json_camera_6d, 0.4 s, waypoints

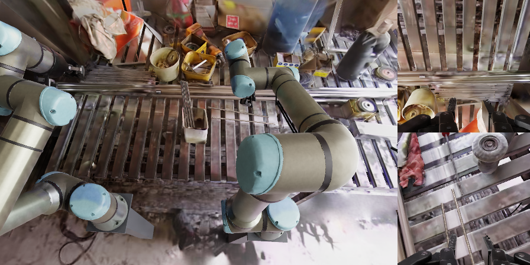R 239 -137 1022, 37 48 80, -40 86 -33, 33. L -424 -196 775, 0 0 100, -100 -5 0, 33. Camera 1014, 1 -49 -87
{"right": {"position": [0.239, -0.137, 1.022], "rotation": [0.837, 0.199, -0.510, -0.402, 0.855, -0.327], "gripper": 0.033}, "left": {"position": [-0.424, -0.196, 0.775], "rotation": [-0.048, 0.999, 0.000, -0.999, -0.048, -0.003], "gripper": 0.033}}

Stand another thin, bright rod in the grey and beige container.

{"right": {"position": [0.202, -0.113, 1.126], "rotation": [0.841, -0.172, -0.514, -0.120, 0.866, -0.486], "gripper": 0.033}, "left": {"position": [-0.424, -0.196, 0.775], "rotation": [-0.049, 0.999, 0.000, -0.999, -0.049, -0.003], "gripper": 0.034}}
